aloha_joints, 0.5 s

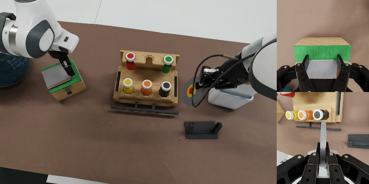R joints -13 -19 29 -125 36 116 2, 461 -145 279, 6 43 -90, 2 -90 -43, 11. L joints -10 7 2 -118 -1 125 50, 566 369 110, -2 0 -100, -81 -58 2, 66. Camera 181 24 777, 42 4 -91, 13 -99 1
[-0.173, 0.128, 0.041, -2.059, -0.015, 2.173, 0.879, 0.75, -0.234, -0.323, 0.508, -2.183, 0.633, 2.021, 0.033, 0.12]

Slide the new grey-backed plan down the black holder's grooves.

[-0.176, 0.131, 0.033, -2.049, -0.011, 2.187, 0.861, 0.75, -0.242, -0.305, 0.514, -2.167, 0.621, 2.013, 0.036, 0.00]
